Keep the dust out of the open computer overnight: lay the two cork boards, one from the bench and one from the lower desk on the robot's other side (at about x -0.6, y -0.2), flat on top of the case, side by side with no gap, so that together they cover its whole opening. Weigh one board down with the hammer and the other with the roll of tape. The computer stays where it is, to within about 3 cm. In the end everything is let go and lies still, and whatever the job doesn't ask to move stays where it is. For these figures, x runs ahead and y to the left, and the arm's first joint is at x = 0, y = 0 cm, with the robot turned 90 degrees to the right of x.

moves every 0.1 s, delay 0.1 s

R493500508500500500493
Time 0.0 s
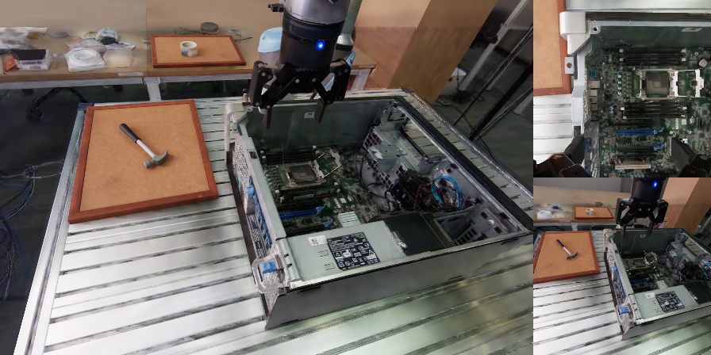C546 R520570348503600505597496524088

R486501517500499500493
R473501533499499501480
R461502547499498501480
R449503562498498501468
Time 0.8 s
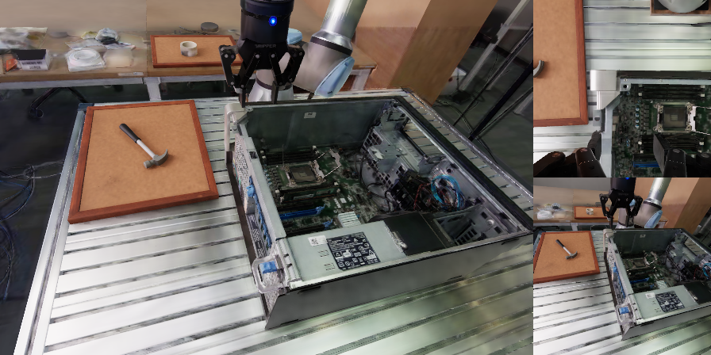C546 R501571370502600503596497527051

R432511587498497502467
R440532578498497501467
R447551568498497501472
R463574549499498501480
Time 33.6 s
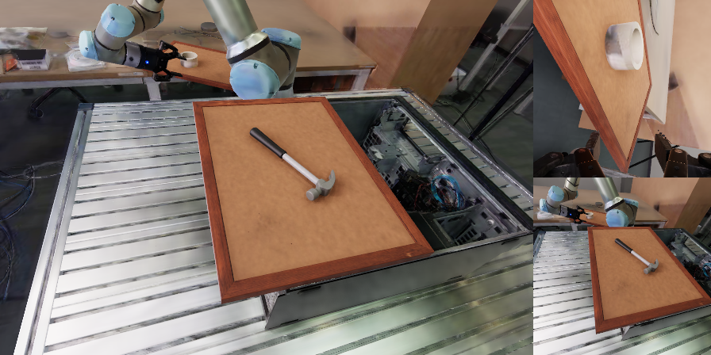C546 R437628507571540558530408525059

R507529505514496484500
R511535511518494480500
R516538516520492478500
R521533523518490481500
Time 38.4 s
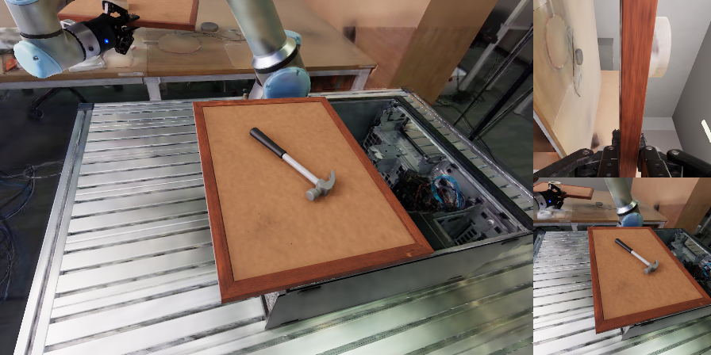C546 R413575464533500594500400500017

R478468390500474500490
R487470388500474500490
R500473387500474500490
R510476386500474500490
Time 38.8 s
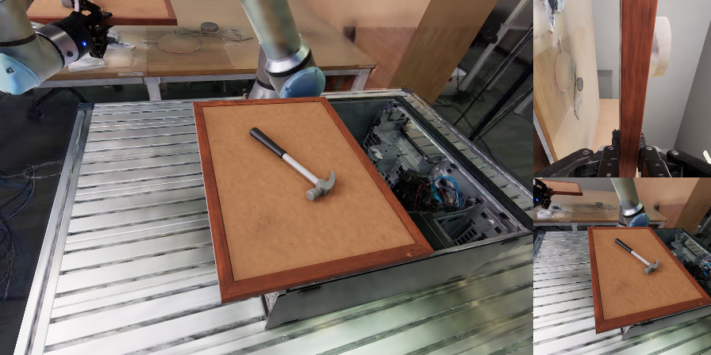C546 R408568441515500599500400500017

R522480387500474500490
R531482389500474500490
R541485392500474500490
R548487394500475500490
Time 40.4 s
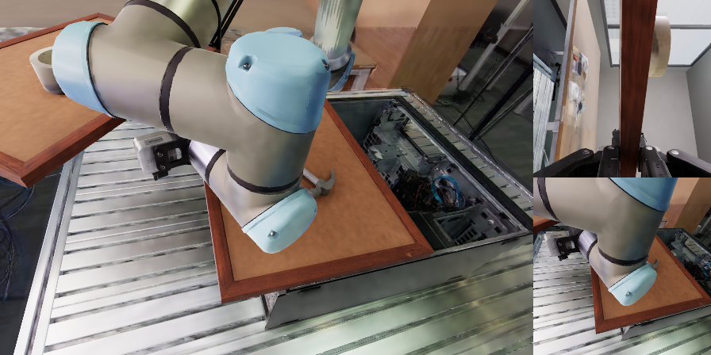C546 R469557350435500576500400500017

R611502465501479500490
R613503474500480500490
R615504485500482500490
R616504494500483500490
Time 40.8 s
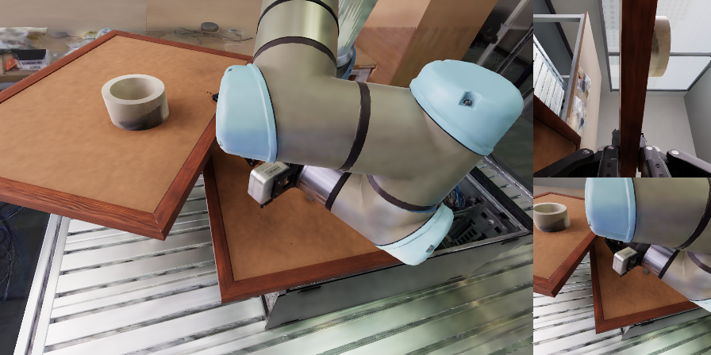C546 R492557342424500565500400500017

R616505505500485500490
R616505513501486500490
R615506521501488500490
R614506527501489500490
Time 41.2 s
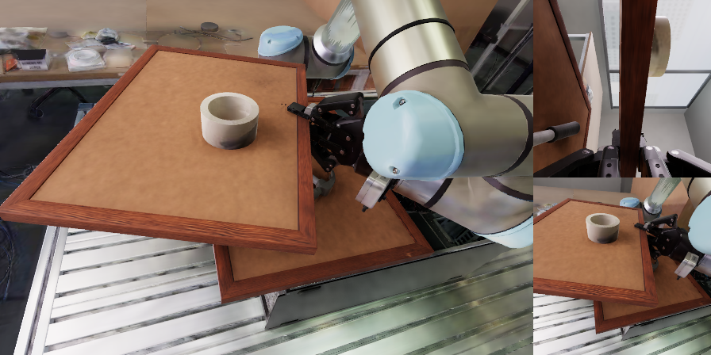C546 R523558343415500553500400500017

R613506531501489500490
R613506533500490500490
R612506534500490500490
R612506534500490500490
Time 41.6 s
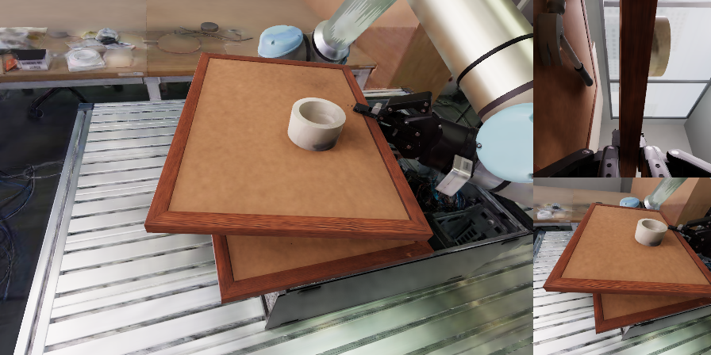C546 R547559349411500546500400500017

R612506534500490500490
R612507535501490500490
R610510534501490500490
R608513533501491500490
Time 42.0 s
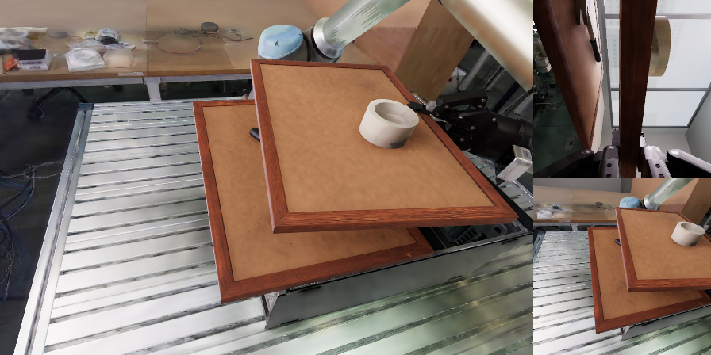C546 R577561358408500538500400500017

R603518531501491500490
R599523529500491501490
R592527527500492501490
R586531525500493501490
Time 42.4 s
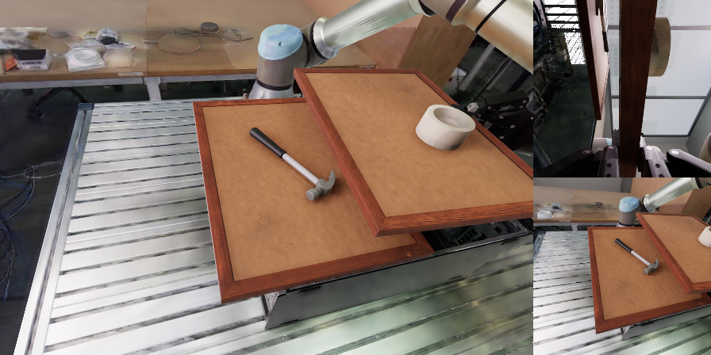C546 R602565365405500531500400500017

R571529521500494500490
R558526517500495500490
R539519512501496500490
R524513507
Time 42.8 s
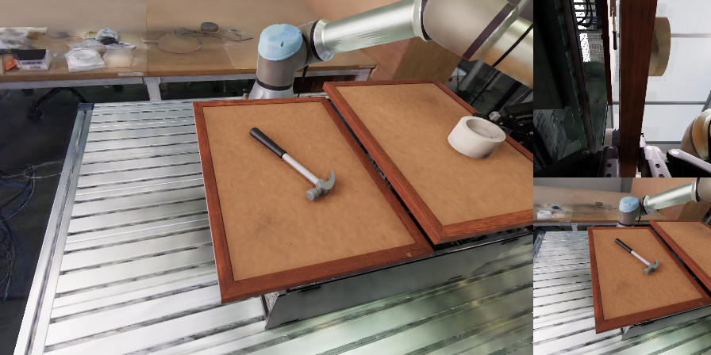C546 R618571369404500526500400501017

R513508504
R507505502
R503503501
R502502500
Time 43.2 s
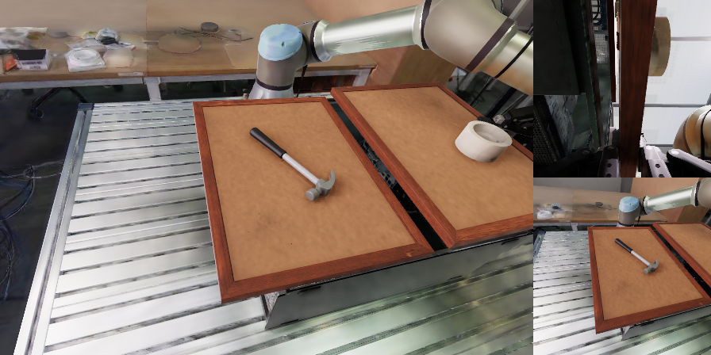C546 R622573370403500525500400500017

hold
hold
hold
hold
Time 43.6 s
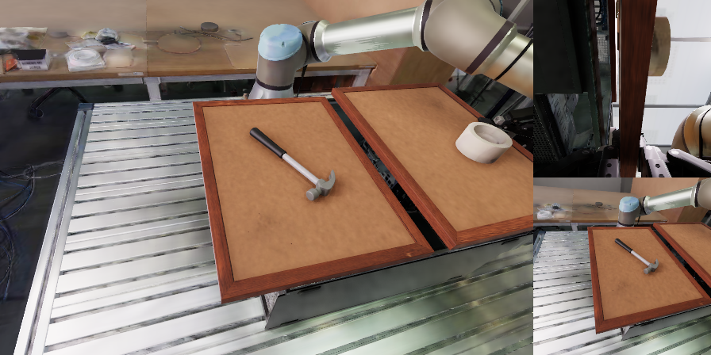C546 R622573370403500525500400499017

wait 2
R498505501
R497511503
R495514503
R493514503499501500490
R492511502
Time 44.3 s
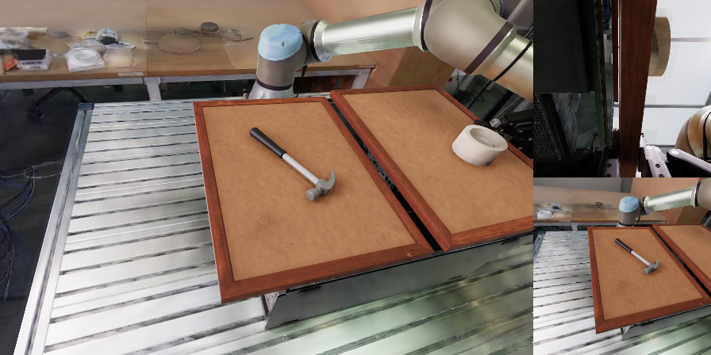C546 R621576371403499525500400499017

R491508500
R492507499
R494508499
R496506499
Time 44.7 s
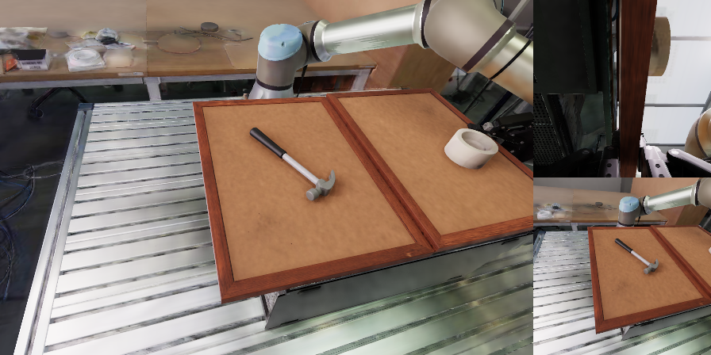C546 R619579371403499526501400500017

R498504499
R498502499
hold
hold
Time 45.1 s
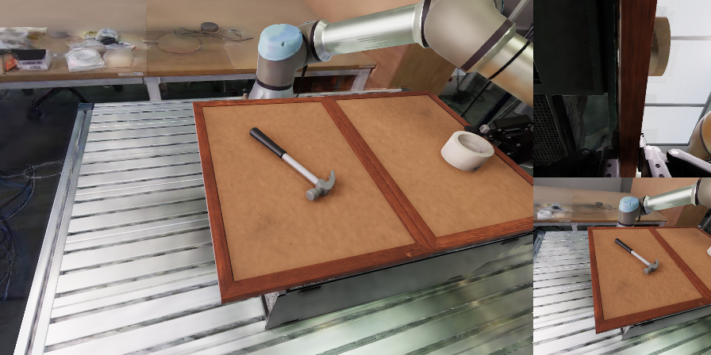C546 R619580371403499526501400500017

hold
hold
hold
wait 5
R501500500500500500523
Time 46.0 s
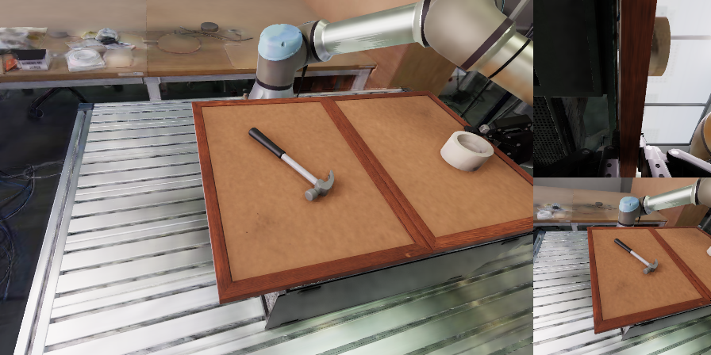C546 R619580371403500526500400500017

R501499500500500500523
R501499500500500500523
R501499500500500500523
R500499500500500500517
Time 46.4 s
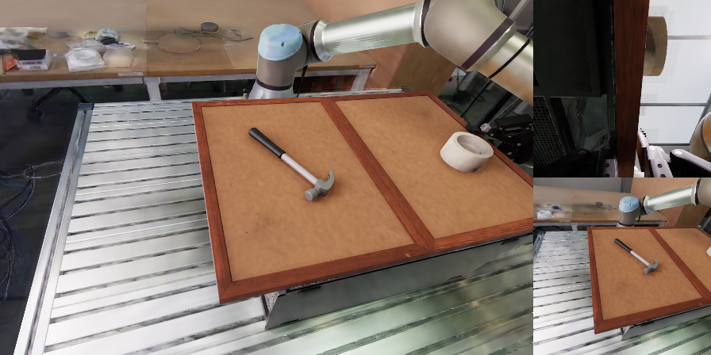C546 R619579371403500526500400500038

hold
R507501502500496498500
R515501505500493497500
R526502508499487494500
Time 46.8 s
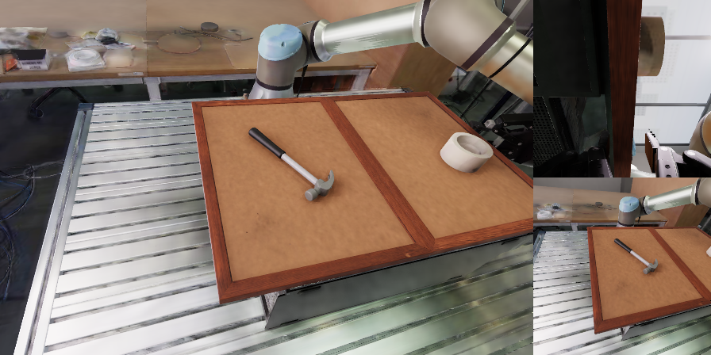C546 R619579371403500525500400500040

R534503510499483492500
R538498514499481488500
R539492517499479485500
R535482521499480481500
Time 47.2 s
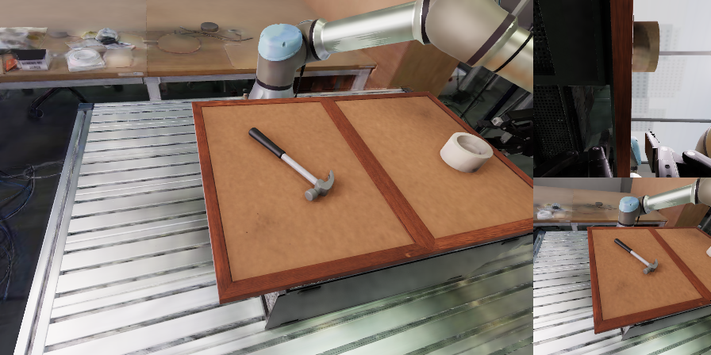C546 R627579374401508511492400500040

R531472523499481479500
R524472522500484480500
R518474520500487483500
R512481514500491488500
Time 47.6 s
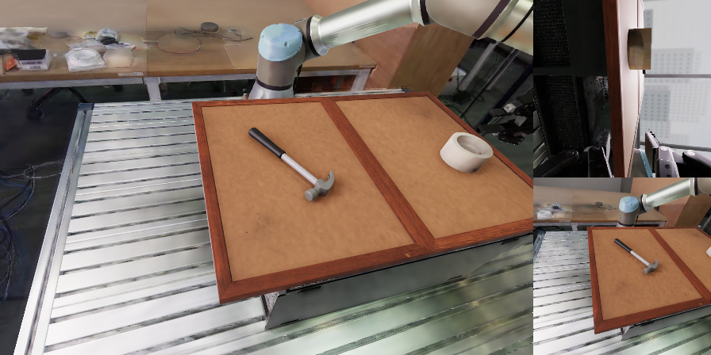C546 R634574378403522498478402499040

R507487509500494492500
R504492505500497495500
R502496502
R501498501
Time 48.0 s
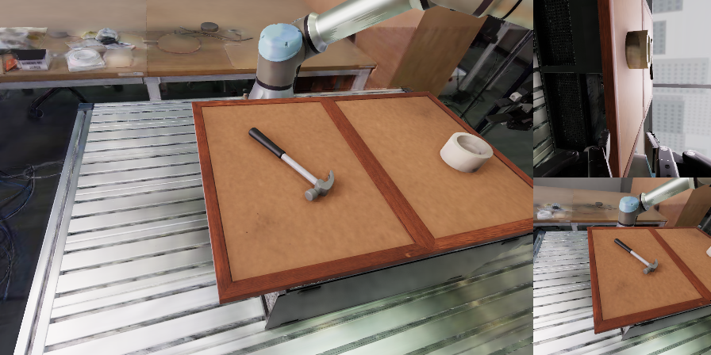C546 R636571381405530492470405497040

hold
hold
hold
hold
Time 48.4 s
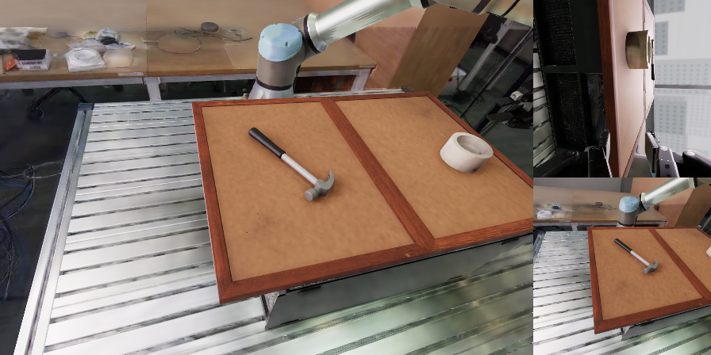C546 R636570381405531492469405497040

hold
hold
hold
hold
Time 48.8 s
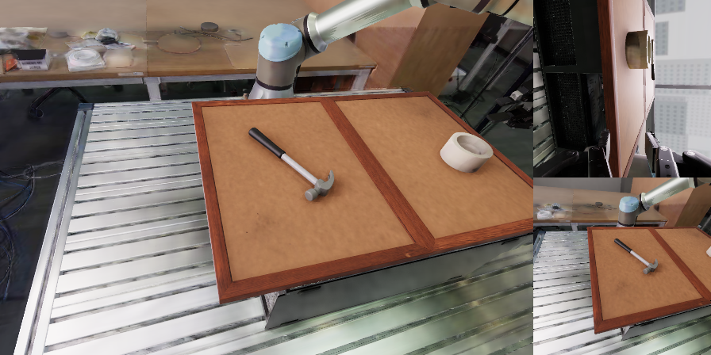C546 R636570381405531492469405497040

hold
hold
hold
hold
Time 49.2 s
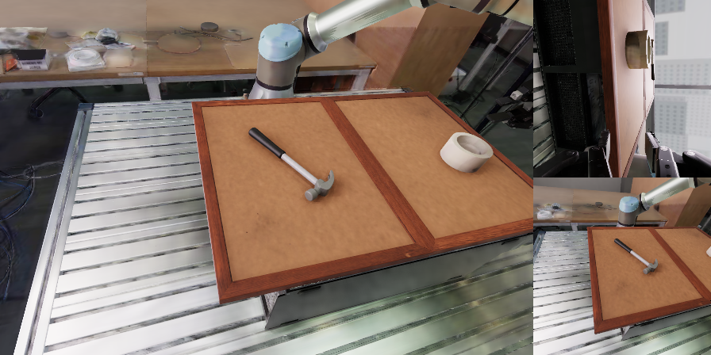C546 R636570381405531492469405497040

hold
hold
hold
hold
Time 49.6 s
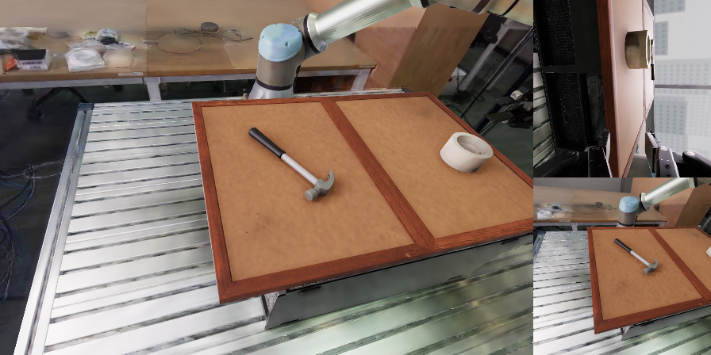C546 R636570381405531492469405497040

done
